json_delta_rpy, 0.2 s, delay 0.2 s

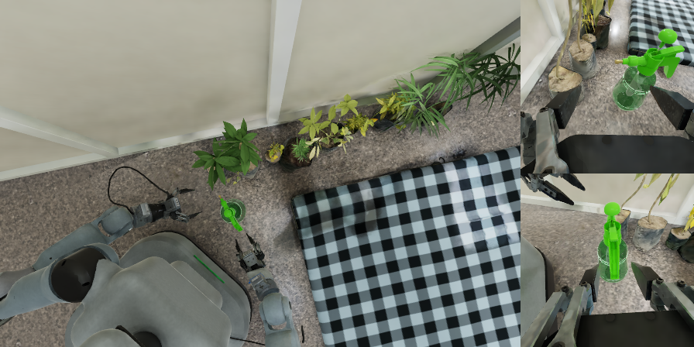R 220 -21 256, 25 74 -62, 95 -32 0, 45. L 214 203 251, 68 -44 -58, -46 -88 12, 90. Camera 380 15 1441, 6 6 -100, 65 -76 -1

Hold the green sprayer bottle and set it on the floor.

{"right": {"position": {"x": -4.0, "y": -10.6, "z": 9.1}, "grip": 0.45}, "left": {"position": {"x": 6.5, "y": 22.8, "z": 13.8}, "rotation": {"roll": -1.8, "pitch": 2.8, "yaw": 4.9}, "grip": 0.77}}
